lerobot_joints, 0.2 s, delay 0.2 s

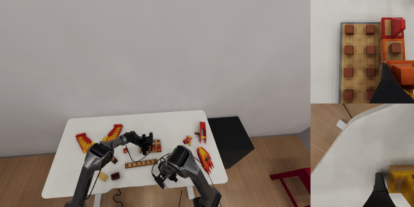R joints 49 124 -38 -62 17 -20, 195 -158 15, 16 -20 -97, 77 64 0, 47. L joints -32 139 -89 -46 35 93, 365 -42 59, 0 -50 -86, -100 0 0, 31. Camera -61 -56 1073, 63 -4 -77, -8 -100 -1
{"right_j1.pos": 49.2, "right_j2.pos": 124.2, "right_j3.pos": -38.0, "right_j4.pos": -62.2, "right_j5.pos": 17.4, "right_j6.pos": -20.1, "right_grip.pos": 47, "left_j1.pos": -32.3, "left_j2.pos": 138.8, "left_j3.pos": -89.3, "left_j4.pos": -46.0, "left_j5.pos": 34.8, "left_j6.pos": 93.2, "left_grip.pos": 31}

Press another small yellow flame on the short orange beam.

{"right_j1.pos": 49.3, "right_j2.pos": 124.2, "right_j3.pos": -37.8, "right_j4.pos": -63.2, "right_j5.pos": 17.4, "right_j6.pos": -18.9, "right_grip.pos": 0, "left_j1.pos": -32.6, "left_j2.pos": 137.4, "left_j3.pos": -89.2, "left_j4.pos": -43.9, "left_j5.pos": 35.8, "left_j6.pos": 90.7, "left_grip.pos": 0}
